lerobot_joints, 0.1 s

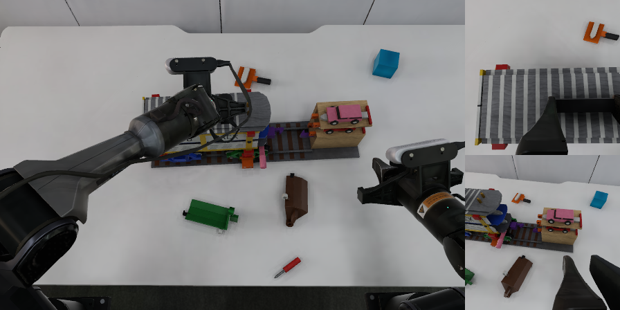R joints 14 45 -21 -12 20 13, 242 -262 236, 75 15 -64, 19 -98 -1, 24. L joints -43 110 -79 31 45 -63, 386 62 181, 50 2 -87, 4 -100 0, 64. Camera 11 5 845, 38 0 -92, -2 -100 -1
{"right_j1.pos": 13.7, "right_j2.pos": 44.5, "right_j3.pos": -21.5, "right_j4.pos": -12.3, "right_j5.pos": 20.2, "right_j6.pos": 12.6, "right_grip.pos": 24, "left_j1.pos": -42.8, "left_j2.pos": 109.9, "left_j3.pos": -79.1, "left_j4.pos": 30.7, "left_j5.pos": 44.8, "left_j6.pos": -63.2, "left_grip.pos": 64}

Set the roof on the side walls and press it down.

{"right_j1.pos": 13.7, "right_j2.pos": 44.5, "right_j3.pos": -21.5, "right_j4.pos": -12.3, "right_j5.pos": 20.1, "right_j6.pos": 12.6, "right_grip.pos": 23, "left_j1.pos": -42.4, "left_j2.pos": 109.2, "left_j3.pos": -78.1, "left_j4.pos": 30.8, "left_j5.pos": 44.5, "left_j6.pos": -62.7, "left_grip.pos": 23}
